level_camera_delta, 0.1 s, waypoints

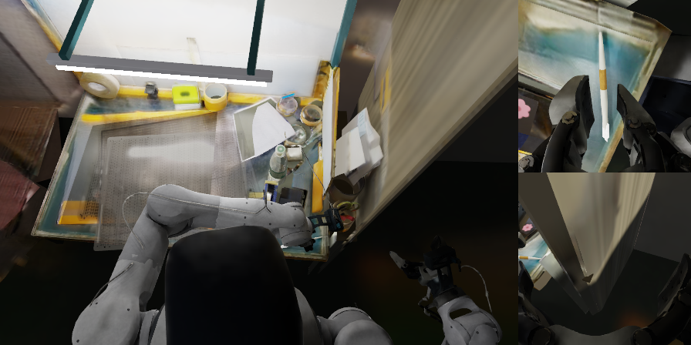R 410 955 219, -32 25 92, 95 2 32, 126. L 155 1121 269, 30 95 7, 24 0 -97, 22. Camera 1160, 0 91 41, 100 0 0

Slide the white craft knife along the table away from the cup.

L507504504500500500499
